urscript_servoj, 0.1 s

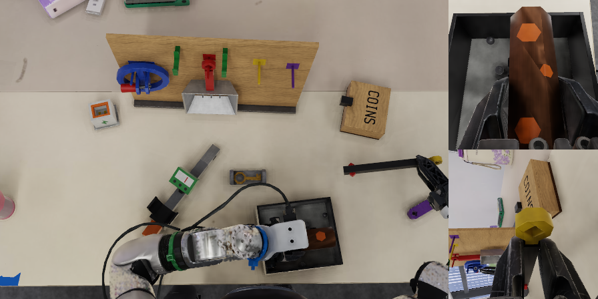R joints -35 -63 -9 73 67 67 57, 312 -341 88, 87 43 -25, -16 -23 -96, 12. L joints -43 20 -56 -31 -42 66 0, 168 -108 47, 10 -75 -66, -99 -13 0, 38. Camera 72 33 959, 29 0 -96, 0 -100 0
servoj([-0.6052, -1.1000, -0.1573, 1.2659, 1.1754, 1.1622, 0.9867]) # right
rq_move(218) # right
servoj([-0.7489, 0.3524, -0.9771, -0.5429, -0.7262, 1.1554, -0.0040]) # left
rq_move(136) # left

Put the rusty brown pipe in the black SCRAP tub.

rq_move(255) # right
servoj([-0.7295, 0.3738, -1.0488, -0.4771, -0.6563, 1.0431, -0.0373]) # left
rq_move(255) # left
